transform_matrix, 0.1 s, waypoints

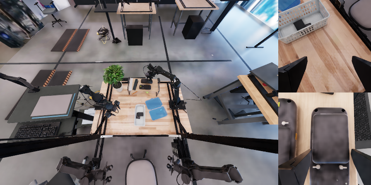R 296 -97 187, 2 42 -91, 100 -5 -1, 59. L -136 245 232, -29 -47 -83, -85 52 0, 72. Camera -311 12 1051, 44 0 -90, -1 -100 -1
right matrix: 0.050 0.999 0.015 0.296 0.907 -0.052 0.419 -0.097 0.419 -0.007 -0.908 0.187; gripper: 0.059
left matrix: -0.433 -0.853 -0.291 -0.136 -0.710 0.522 -0.473 0.245 0.555 0.002 -0.832 0.232; gripper: 0.072

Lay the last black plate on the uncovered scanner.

right matrix: 0.050 0.999 0.017 0.296 0.905 -0.052 0.422 -0.098 0.422 -0.006 -0.907 0.193; gripper: 0.073
left matrix: -0.430 -0.855 -0.291 -0.136 -0.713 0.519 -0.472 0.245 0.554 0.004 -0.832 0.232; gripper: 0.073
